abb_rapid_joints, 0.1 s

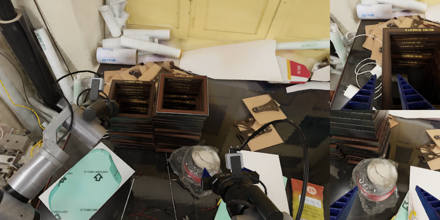R joints -11 -7 -7 -138 -15 87 -93, 439 -216 196, 80 14 -59, 15 -99 -3, 103. L joints -65 38 -38 -68 30 56 50, 679 181 209, 79 -3 -62, -4 -100 0, 39. Camera 117 -40 957, 58 1 -81, 2 -100 0
T_ROB_R: MoveAbsJ [-10.7,-6.5,-7.5,-137.7,-15.4,87.0,-93.0], vmax, fine, tool0;
T_ROB_R: g_MoveTo 103.4;
T_ROB_L: MoveAbsJ [-65.2,37.9,-38.4,-67.7,30.1,56.2,49.8], vmax, fine, tool0;
T_ROB_L: g_MoveTo 39.0;

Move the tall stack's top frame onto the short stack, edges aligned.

T_ROB_L: MoveAbsJ [-66.3,38.9,-37.8,-69.4,31.2,58.4,50.0], vmax, fine, tool0;
T_ROB_L: g_MoveTo 39.5;
